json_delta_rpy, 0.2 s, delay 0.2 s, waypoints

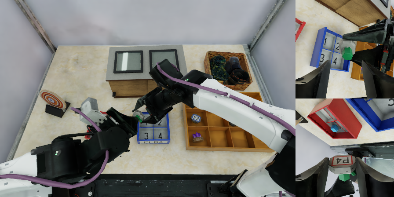R 245 33 159, 10 51 -85, -71 -56 -42, 43. L 199 71 201, 86 -19 -47, 19 -74 65, 53. Camera -5 -5 709, 50 2 -87, 0 -100 -2

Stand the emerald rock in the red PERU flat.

{"right": {"position": {"x": 0.1, "y": 1.3, "z": 6.9}, "rotation": {"roll": 0.8, "pitch": -0.8, "yaw": 0.4}, "grip": 0.37}, "left": {"position": {"x": 0.1, "y": -0.3, "z": 2.4}, "rotation": {"roll": 0.0, "pitch": -0.2, "yaw": 0.0}, "grip": 0.62}}
